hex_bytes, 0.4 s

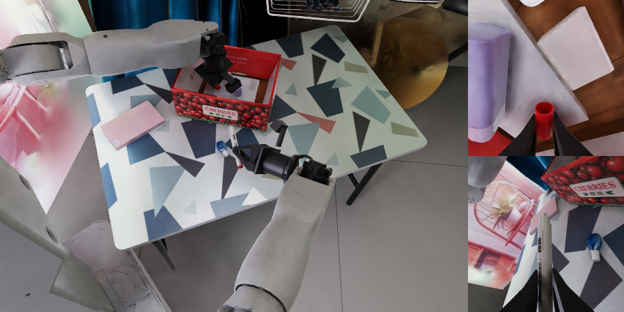R 14 746 469, -81 26 53, 51 75 42, 14. L -60 836 781, 0 99 15, -74 10 -67, 16. Camera 869, 0 86 52, 100 0 0

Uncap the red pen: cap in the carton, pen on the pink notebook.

800800800800800800FFF80180280E7F77FD801ABE
